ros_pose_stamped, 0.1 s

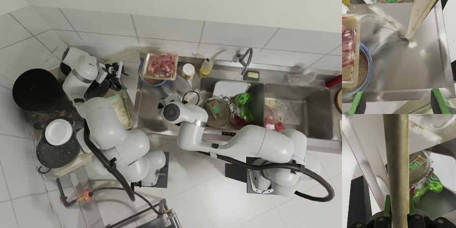R 272 178 365, 21 -18 -96, 93 -25 25, 20. L 430 499 375, -3 -63 -78, -100 4 1, 80. Camera 17 229 1473, 22 1 -98, 6 -100 0
right_pose: {position: {x: 0.2719, y: 0.1777, z: 0.3651}, orientation: {x: 0.791, y: 0.596, z: 0.033, w: 0.136}}
right_gripper: {position: 0.0196}
left_pose: {position: {x: 0.4296, y: 0.4994, z: 0.3754}, orientation: {x: 0.654, y: -0.679, z: 0.228, w: 0.243}}
left_gripper: {position: 0.0795}

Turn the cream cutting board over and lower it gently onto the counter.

right_pose: {position: {x: 0.2890, y: 0.1821, z: 0.3925}, orientation: {x: 0.874, y: 0.481, z: -0.012, w: 0.073}}
right_gripper: {position: 0.0000}
left_pose: {position: {x: 0.4295, y: 0.4995, z: 0.3753}, orientation: {x: 0.654, y: -0.679, z: 0.229, w: 0.243}}
left_gripper: {position: 0.0803}
